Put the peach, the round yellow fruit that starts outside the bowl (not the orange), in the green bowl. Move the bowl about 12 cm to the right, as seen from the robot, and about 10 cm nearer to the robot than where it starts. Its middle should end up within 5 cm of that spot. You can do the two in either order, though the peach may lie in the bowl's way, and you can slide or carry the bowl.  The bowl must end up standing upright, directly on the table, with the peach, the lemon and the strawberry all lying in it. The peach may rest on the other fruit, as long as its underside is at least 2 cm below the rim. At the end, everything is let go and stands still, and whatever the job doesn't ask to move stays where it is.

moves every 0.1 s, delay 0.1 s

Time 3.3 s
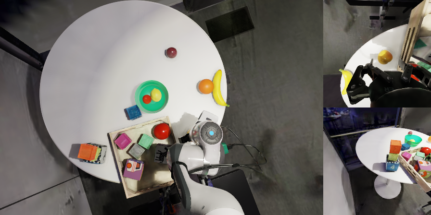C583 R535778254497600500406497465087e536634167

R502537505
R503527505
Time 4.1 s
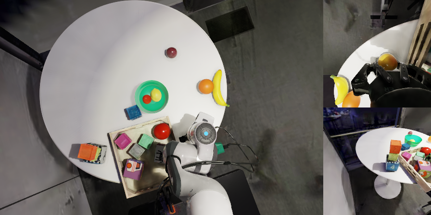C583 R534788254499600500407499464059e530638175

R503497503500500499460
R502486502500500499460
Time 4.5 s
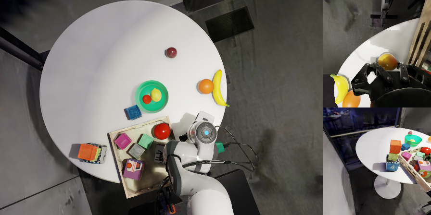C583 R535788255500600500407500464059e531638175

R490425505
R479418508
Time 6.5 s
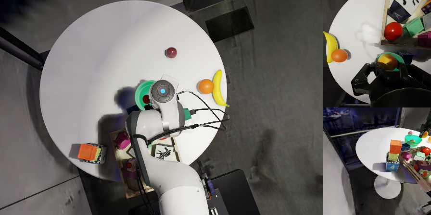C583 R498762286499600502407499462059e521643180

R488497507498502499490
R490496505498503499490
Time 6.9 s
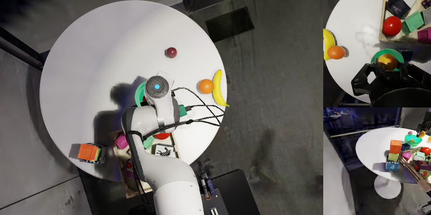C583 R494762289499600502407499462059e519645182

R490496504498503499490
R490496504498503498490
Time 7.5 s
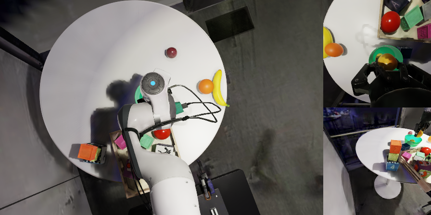C583 R491763291499600502407500462059e517647184

R498495497498503499490
R499495497498502499490
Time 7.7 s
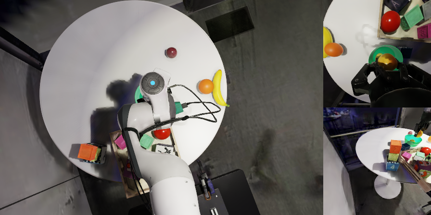C583 R491763292499600501407499462059e517647184

R499496497
R500497498
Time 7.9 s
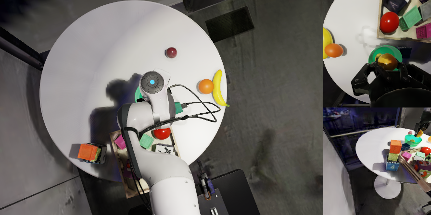C583 R491762291499600500407499463059e517647184

R500498499
hold
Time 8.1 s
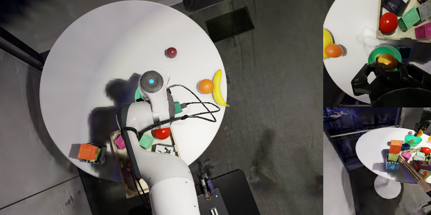C583 R490762291499600500407499464059e517647184

R502499500
R503500500
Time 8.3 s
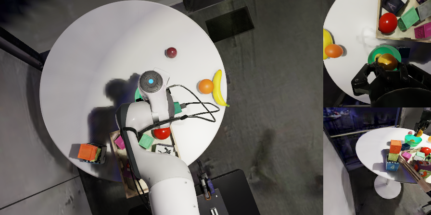C583 R490761291499600500407499464059e517647184

R502500500
hold
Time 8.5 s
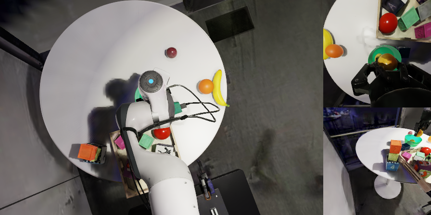C583 R490761291499600500407499464059e517647184

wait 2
R500509500
R500517500
R500529501
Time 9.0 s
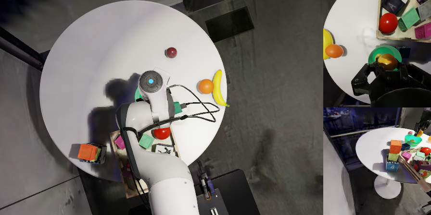C583 R491762291500600499407499464059e516647184

R499539502
R498541503
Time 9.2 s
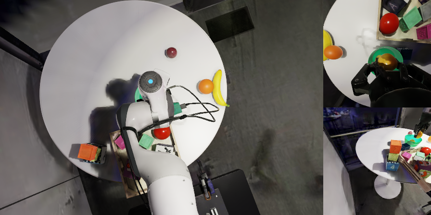C583 R491765290501600498407500464059e515648186

R496539503
R495528503502500502490
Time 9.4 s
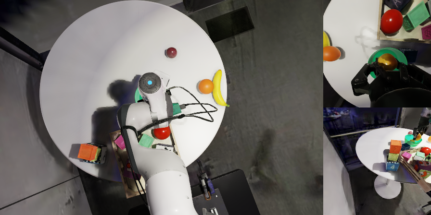C583 R492771290502600498407502464059e514651188

R495518503502500503490
R495508503502500504490
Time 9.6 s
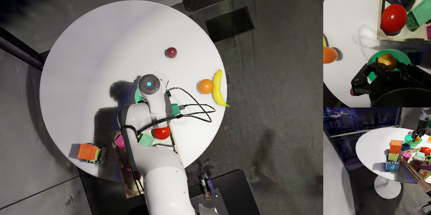C583 R492776290503600498407502464059e512653189

R494503503502500504490
R494502503502500504517
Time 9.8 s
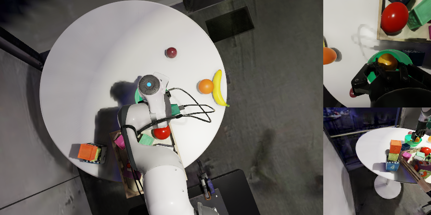C583 R492777290503600498406502465059e512653190

R495502503502499504517
R495494503502499504517
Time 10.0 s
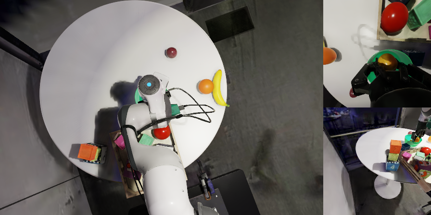C583 R492777290503600498406502465062e512653190

R495486503502499504510
R497469502501499504500
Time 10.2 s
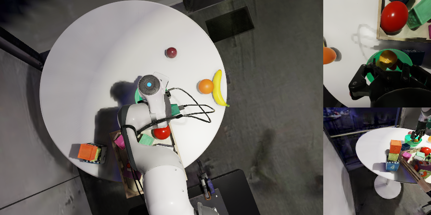C583 R491777291503600498406502465075e512653189

R499453502501499504500
R512454508499499507489
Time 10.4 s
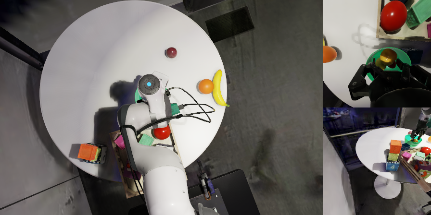C583 R491774292502600500406501465075e513652189

R525462513496499510490
R530475515495499511492
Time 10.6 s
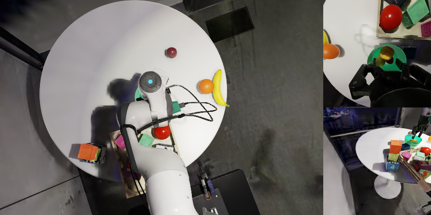C583 R491767293499600500406499465068e515650188

R530487516495499511474
R523495515496499511473
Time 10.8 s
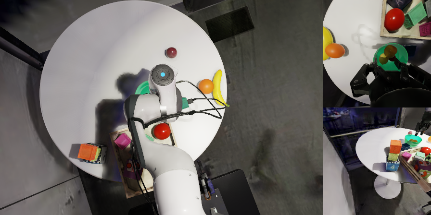C583 R497763296494600498406494465063e518649188

R514499514496498510477
R509502513496498508487
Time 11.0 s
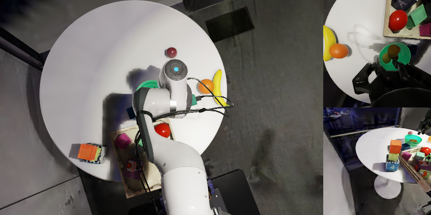C583 R502762298490599496407489466047e521650190

R507503512497498507500
R503503510498498506500
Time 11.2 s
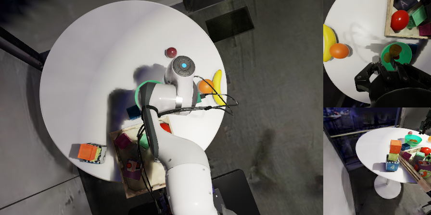C583 R504762299486599495407486466038e522651192

R503502509498498505494
R503501508498498505494
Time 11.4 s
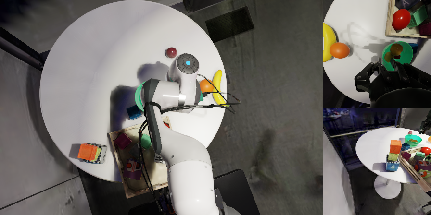C583 R505762301485599494407484466038e523652193

R503500508498499505494
R504500508498499505500
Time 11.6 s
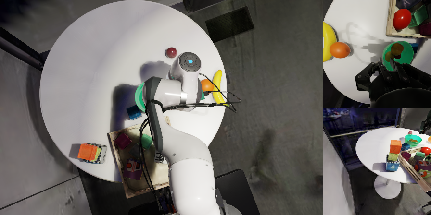C583 R506762301484598493408482466032e523652194

R505500508499499504500
R503500507499498504500
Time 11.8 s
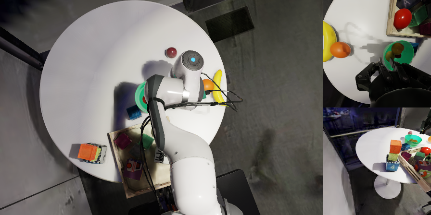C583 R507762302483598493408481466032e523653195

R500501505499498503500
R498501503499498503500
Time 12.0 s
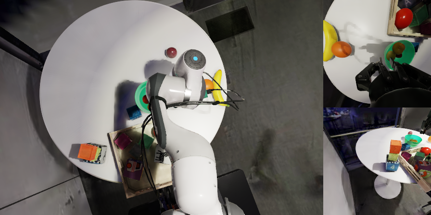C583 R508762303482598493408481466032e524653195

R497501502499499503500
R497500502499499503500
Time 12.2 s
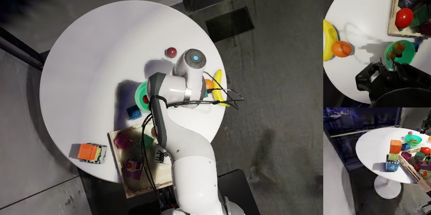C583 R508762303482598493408481466032e524654196

R498500502499499503500
R499500502
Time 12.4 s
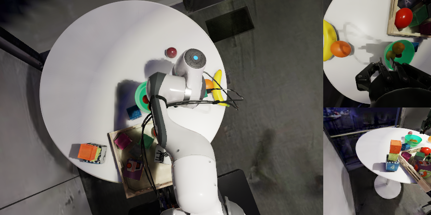C583 R507762303481598492408480466032e524654196

hold
hold
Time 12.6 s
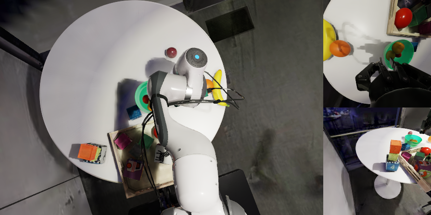C583 R507762304480598492409478465032e525654197

hold
hold
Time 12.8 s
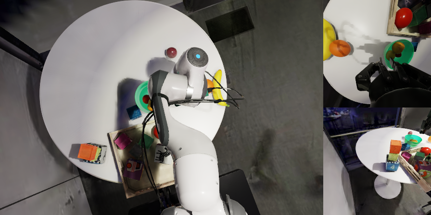C583 R507762304479598492409478465032e525655197

hold
hold
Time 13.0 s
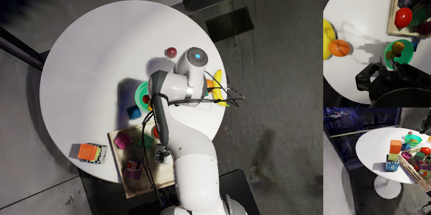C583 R507762304479597492409478465032e525655197

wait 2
R499505500
R498511500
R496521500
